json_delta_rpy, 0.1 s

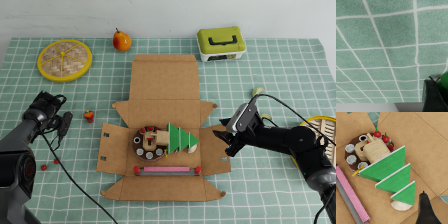R 301 -154 196, 46 63 -62, 81 -59 0, 35. L 369 442 60, 9 55 -83, -99 15 0, 22. Camera 0 -3 851, 47 0 -88, 0 -100 0

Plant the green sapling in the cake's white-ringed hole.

{"left": {"position": {"x": 2.3, "y": -11.0, "z": -0.1}, "rotation": {"roll": -2.4, "pitch": -2.9, "yaw": 0.7}, "grip": 0.15}}
